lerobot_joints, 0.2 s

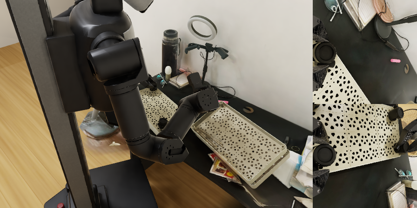R joints -14 -19 35 -107 22 31 76, 346 44 83, -9 70 -71, 99 12 0, 44. L joints 55 23 23 -134 17 26 -23, 276 309 78, 71 -30 -64, -39 -92 0, 40. Camera -92 -861 886, 25 75 -61, 95 -32 0
{"right_j1.pos": -14.2, "right_j2.pos": -19.4, "right_j3.pos": 34.9, "right_j4.pos": -106.5, "right_j5.pos": 22.5, "right_j6.pos": 30.5, "right_j7.pos": 76.3, "right_grip.pos": 48, "left_j1.pos": 55.2, "left_j2.pos": 22.7, "left_j3.pos": 23.0, "left_j4.pos": -134.2, "left_j5.pos": 17.0, "left_j6.pos": 26.1, "left_j7.pos": -23.5, "left_grip.pos": 43}

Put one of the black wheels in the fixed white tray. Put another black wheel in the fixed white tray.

{"right_j1.pos": -14.5, "right_j2.pos": -21.9, "right_j3.pos": 35.0, "right_j4.pos": -109.8, "right_j5.pos": 20.5, "right_j6.pos": 32.8, "right_j7.pos": 76.4, "right_grip.pos": 0, "left_j1.pos": 55.5, "left_j2.pos": 22.3, "left_j3.pos": 23.1, "left_j4.pos": -136.8, "left_j5.pos": 17.3, "left_j6.pos": 28.0, "left_j7.pos": -22.6, "left_grip.pos": 0}
